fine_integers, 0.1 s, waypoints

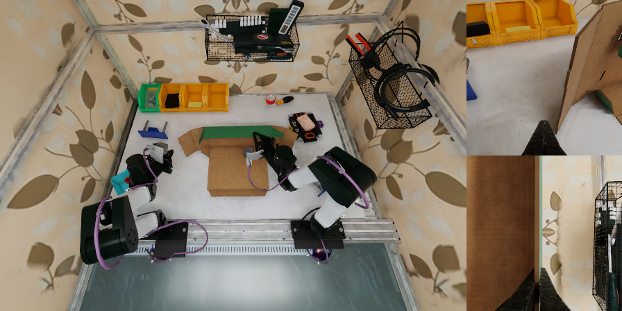R 358 -73 168, 87 50 -1, 1 0 100, 3. L 309 292 115, 88 -33 -34, -35 -94 1, 0. Camera -114 -4 840, 49 3 -87, 0 -100 -4
35771,-7309,16842,9296,15918,15772,263,30921,29179,11546,23752,-4211,16569,0

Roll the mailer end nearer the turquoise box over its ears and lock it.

36085,-7391,16658,9419,15922,15692,0,30592,28991,11491,23433,-5177,16244,0
